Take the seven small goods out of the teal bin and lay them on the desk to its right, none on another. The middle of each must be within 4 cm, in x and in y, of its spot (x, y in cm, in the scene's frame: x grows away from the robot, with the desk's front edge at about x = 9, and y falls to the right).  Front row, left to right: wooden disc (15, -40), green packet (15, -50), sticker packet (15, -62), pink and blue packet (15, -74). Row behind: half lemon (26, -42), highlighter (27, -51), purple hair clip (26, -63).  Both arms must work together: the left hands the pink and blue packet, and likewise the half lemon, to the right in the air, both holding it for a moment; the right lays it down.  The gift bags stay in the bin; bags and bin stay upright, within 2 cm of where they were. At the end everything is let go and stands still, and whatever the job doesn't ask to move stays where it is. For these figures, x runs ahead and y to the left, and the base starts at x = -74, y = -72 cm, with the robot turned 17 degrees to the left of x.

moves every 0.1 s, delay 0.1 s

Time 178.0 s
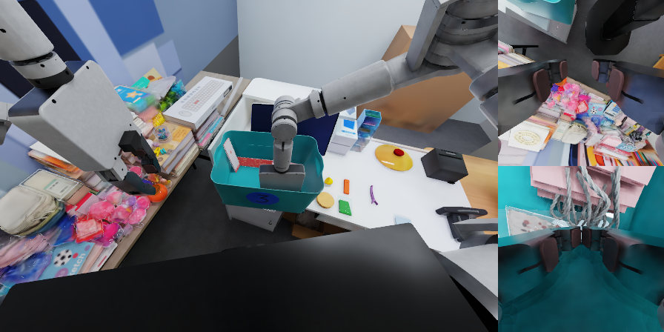C555 R540680324512599495599487490017e594523333 L435597307499600500511500401061e368529297 E491554

R498500500
R497500500
R497500501
R498500501
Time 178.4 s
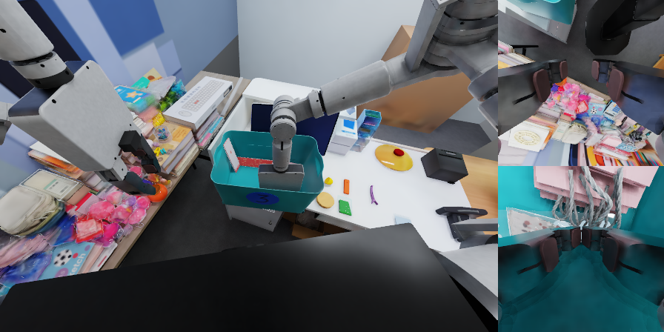C555 R540680324512599495599488489017e593523333 L435597307499600500511500401061e368529297 E491554

R498500500
R498500500
R498500501
R498500500
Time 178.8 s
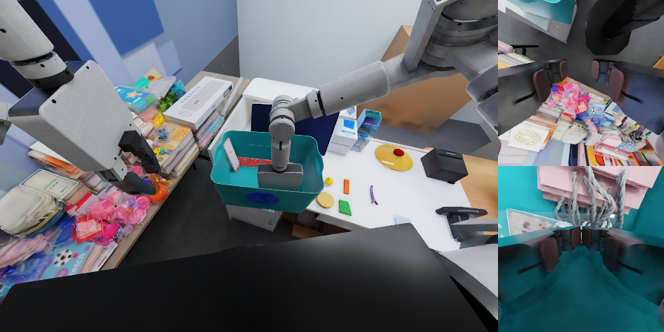C555 R539680325512599495599488489017e593524333 L435597307499600500511500401061e368529297 E491554

R498500500
R497499500
R497499500
R498500501e504504502
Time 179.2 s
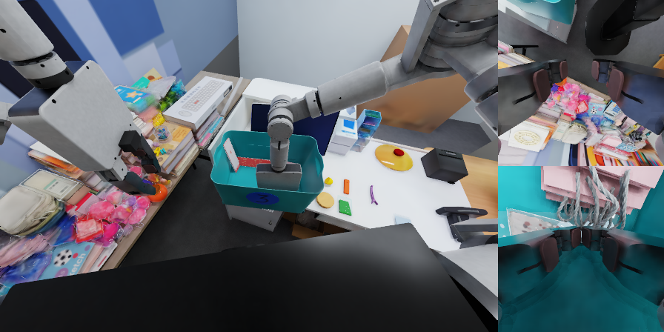C555 R538680325512599495599488489017e592524333 L435597307499600500511500401061e368529297 E491554

R498500501e504504502
R497500499499500501500
R497500500
R498500501
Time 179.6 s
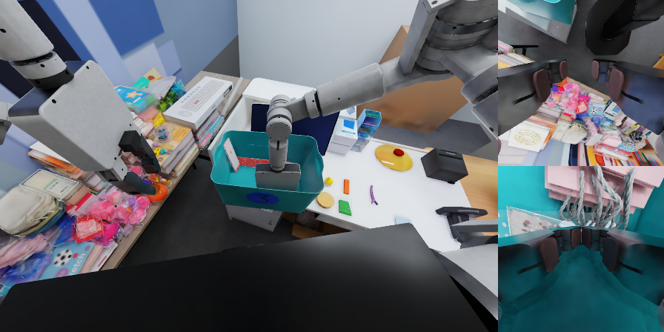C555 R537680325512599495599488489017e592525334 L435597307499600500511500401061e368529297 E491554

R498500500
R498500500
R497500500
R497500500
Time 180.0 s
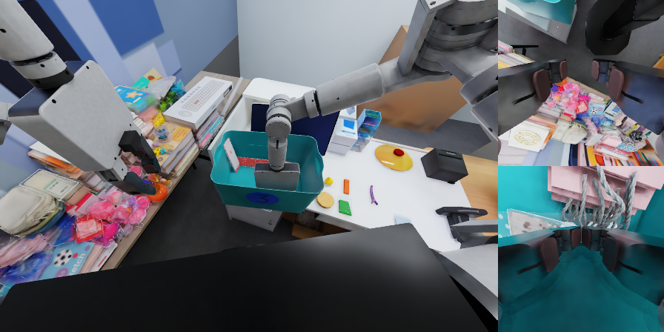C555 R536680325511599495599488489017e592526334 L435597307499600500511500401061e368529297 E491554

R498500501
R498500500
R498500500
R498500500
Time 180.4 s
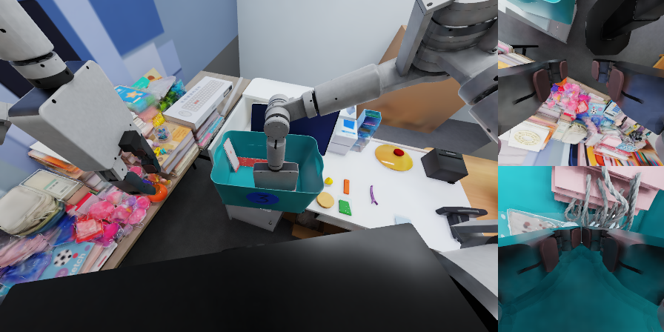C555 R535680325511599495599488489017e591526334 L435597307499600500511500401061e368529297 E491554

R498500501
R497500501
R497500500
R498500500e503505502
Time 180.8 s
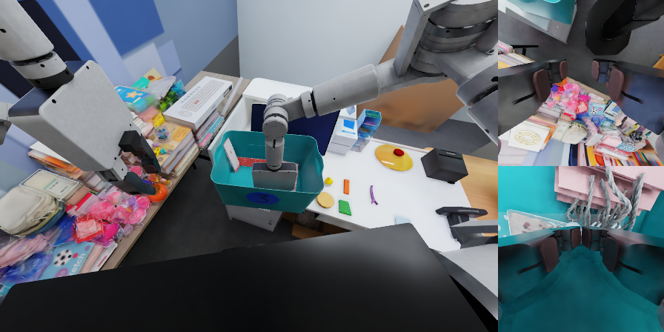C555 R534680326511599495599488489017e590527334 L435597307499600500511500401061e368529297 E491554

R498500500e503505502
R497500499
R497500500
R498500501
